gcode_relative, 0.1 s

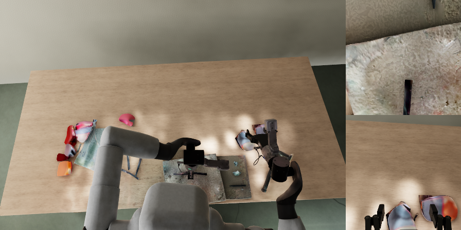R 465 -349 194, 83 10 -55, 14 -99 2, 71. L 299 -54 59, -1 -1 -100, -100 -2 1, 14. Camera -5 0 1304, 44 3 -90, 4 -100 -1

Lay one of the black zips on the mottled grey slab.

T2 G91 G1 X-0.6 Y-0.1 Z-2.8 A0.2 B0.4 C-0.2 S0.0
